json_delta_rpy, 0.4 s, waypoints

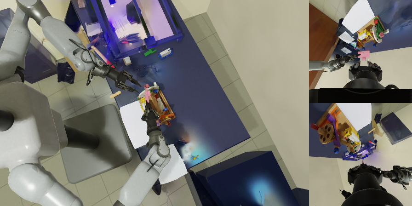R 527 -33 293, 15 93 -34, -89 28 35, 3. L 504 30 351, 63 -60 -49, 59 78 -19, 38. Camera 461 -308 1344, 9 23 -97, 93 -36 0

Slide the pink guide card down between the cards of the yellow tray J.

{"right": {"position": {"x": 6.6, "y": -0.4, "z": -0.2}, "rotation": {"roll": -5.9, "pitch": -13.1, "yaw": 10.8}, "grip": 0.00}, "left": {"position": {"x": -0.6, "y": -2.8, "z": 1.2}, "rotation": {"roll": -0.6, "pitch": 6.2, "yaw": 3.5}, "grip": 0.49}}
